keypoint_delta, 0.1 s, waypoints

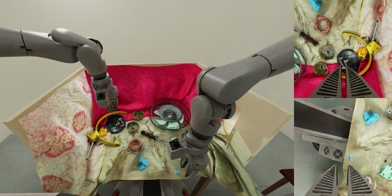R 162 507 219, 0 100 0, -19 0 98, 28. L -193 388 477, -2 96 28, -98 3 -17, 10. Base. Camera 614, 0 54 84, 100 0 0

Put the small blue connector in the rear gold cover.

R500501499501499496500499505 L500499502505501498496501496 B524500499
